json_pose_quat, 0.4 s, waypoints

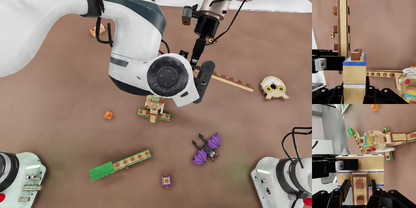R 369 -144 258, -75 28 -60, 57 -18 -80, 47. L 350 -94 255, 55 -20 -81, -75 29 -59, 32. Camera 5 1 790, 37 -2 -93, 2 -100 3
{"right": {"position": [0.369, -0.144, 0.258], "rotation": [0.371, -0.727, -0.520, 0.252], "gripper": 0.047}, "left": {"position": [0.350, -0.094, 0.255], "rotation": [0.178, -0.539, 0.783, -0.253], "gripper": 0.032}}

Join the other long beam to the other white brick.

{"right": {"position": [0.401, -0.177, 0.287], "rotation": [0.362, -0.731, -0.527, 0.238]}, "left": {"gripper": 0.000}}
